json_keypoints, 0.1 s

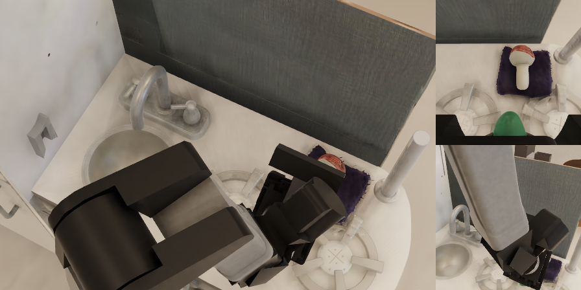R 288 -119 65, 63 3 -77, 2 -100 -2, 39. Camera -4 -167 971, 37 20 -91, 47 -88 0
{"arm": {"points": [212.2, -122.6, 157.7, 287.4, -89.9, 65.3, 288.8, -148.5, 64.2]}}

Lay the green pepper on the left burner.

{"arm": {"points": [214.5, -83.8, 161.1, 295.0, -60.2, 72.0, 295.2, -108.1, 72.4]}}
